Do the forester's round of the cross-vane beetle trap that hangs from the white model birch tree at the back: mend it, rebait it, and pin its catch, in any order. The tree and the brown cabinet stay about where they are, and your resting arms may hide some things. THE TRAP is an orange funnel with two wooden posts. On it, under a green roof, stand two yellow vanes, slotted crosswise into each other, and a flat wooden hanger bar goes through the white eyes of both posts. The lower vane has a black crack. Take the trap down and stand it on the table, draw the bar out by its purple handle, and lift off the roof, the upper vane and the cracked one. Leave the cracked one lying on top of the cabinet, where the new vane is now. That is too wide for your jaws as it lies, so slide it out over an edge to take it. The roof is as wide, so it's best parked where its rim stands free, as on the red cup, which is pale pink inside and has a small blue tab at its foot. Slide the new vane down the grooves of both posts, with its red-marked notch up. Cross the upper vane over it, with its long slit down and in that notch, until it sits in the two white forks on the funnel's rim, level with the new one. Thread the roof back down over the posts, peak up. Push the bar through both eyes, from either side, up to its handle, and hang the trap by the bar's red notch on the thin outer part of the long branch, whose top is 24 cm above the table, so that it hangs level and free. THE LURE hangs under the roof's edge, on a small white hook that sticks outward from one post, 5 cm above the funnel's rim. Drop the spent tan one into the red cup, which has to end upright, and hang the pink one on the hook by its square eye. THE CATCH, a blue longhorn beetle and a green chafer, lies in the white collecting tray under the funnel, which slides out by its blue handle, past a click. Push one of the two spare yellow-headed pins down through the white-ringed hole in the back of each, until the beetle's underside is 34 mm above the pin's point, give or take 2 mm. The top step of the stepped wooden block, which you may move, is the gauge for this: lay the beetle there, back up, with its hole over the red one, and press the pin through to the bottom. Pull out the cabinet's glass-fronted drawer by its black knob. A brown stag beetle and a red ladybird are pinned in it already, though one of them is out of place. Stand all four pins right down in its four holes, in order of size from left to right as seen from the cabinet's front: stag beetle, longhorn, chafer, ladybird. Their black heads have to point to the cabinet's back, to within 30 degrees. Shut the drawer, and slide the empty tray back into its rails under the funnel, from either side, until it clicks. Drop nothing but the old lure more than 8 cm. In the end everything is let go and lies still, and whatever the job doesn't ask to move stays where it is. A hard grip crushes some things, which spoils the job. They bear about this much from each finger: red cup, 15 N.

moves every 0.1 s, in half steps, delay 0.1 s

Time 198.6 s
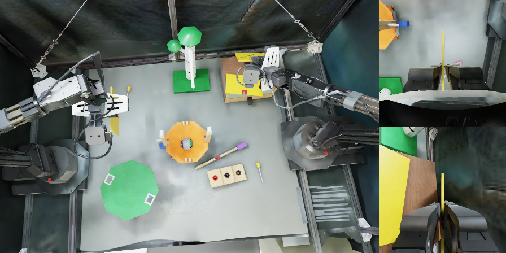C573 R550714380455557569501577436004 L435694318498600500600502507003

R505536494497498492496
R505538494497498492496
R505538494497498494496
R505538494497498494496
R507540493497498492496
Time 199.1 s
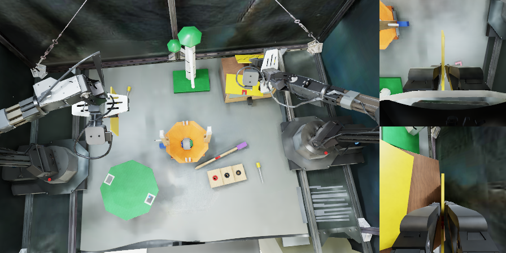C573 R550718380455557569500577436004 L435694318498600500600502507003

R507538493497498492496
R500500500500500500496
R500500500
R502504500
R502506502
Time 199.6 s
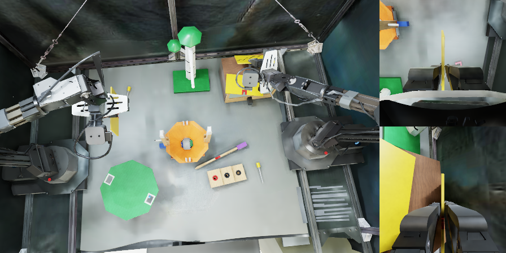C573 R550718380454557569501577437004 L435694318498600500600502507003

R502508502
R502508500
R502508502500500498516
R502508502500500498516
R504508502500500498512
